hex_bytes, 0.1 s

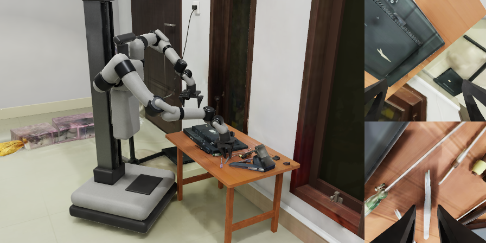R 233 800 1673, 17 98 -8, 91 -19 -38, 24. L 53 643 2028, 1 100 3, -95 0 31, 89. Camera 816, 0 34 94, 100 0 0

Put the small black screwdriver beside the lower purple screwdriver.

8118147EB807807800B7280080080080080080002C
